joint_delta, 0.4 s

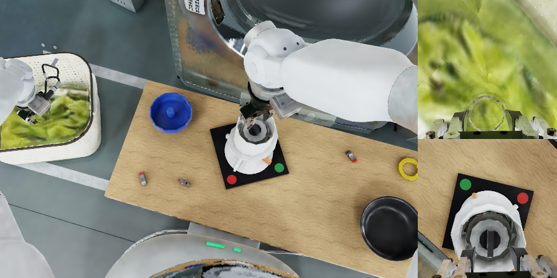R joints 55 89 -111 83 -34 47 -13, 471 6 354, 0 0 -100, -70 71 0, 41. L joints 3 -40 88 -33 6 -22 31, 435 635 75, 6 16 -98, -93 37 0, 46. Camera 105 22 1264, 31 8 -95, 26 -97 0

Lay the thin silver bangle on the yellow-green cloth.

R481498497494491487500499 L500500500500500500500512
